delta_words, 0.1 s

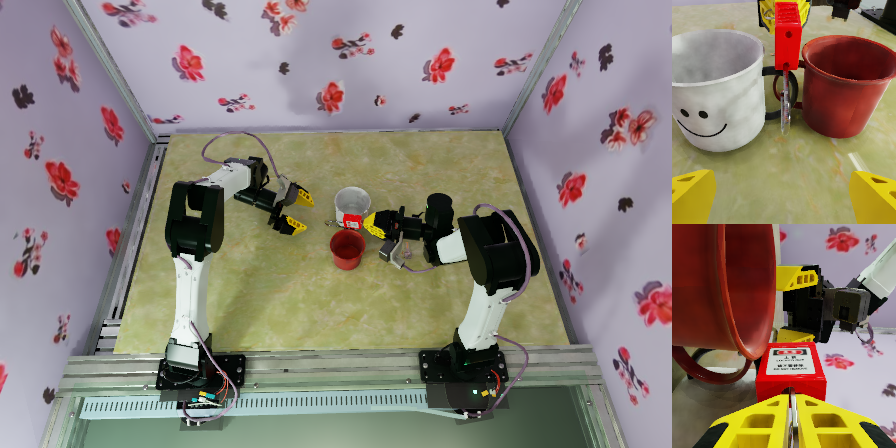R 79 846 497, -97 12 21, -12 -99 1, 3. L -84 873 539, 92 32 -23, -24 -1 -97, 69. Camera 947, 0 86 51, 100 0 0

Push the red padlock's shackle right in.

R right 10 up 3 near 4 tipaway 0 close 3 L right 0 tipaway 0 open 1
